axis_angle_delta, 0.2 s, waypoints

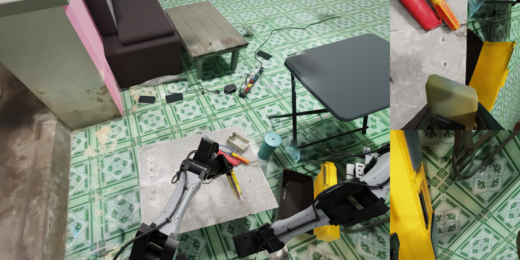R 78 -649 152, -26 -24 -94, -59 -73 35, 98. L 282 -143 152, 0 -71 -70, 0 -70 71, 35. Camera 77 51 893, 49 -13 -86, -26 -96 0

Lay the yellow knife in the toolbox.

right position: 4.6 7.1 -0.8; rotation: 0.61 -0.72 0.33 16.1
left position: 0.0 0.0 0.0; rotation: 0.86 0.30 0.42 0.1; gripper: 0.0
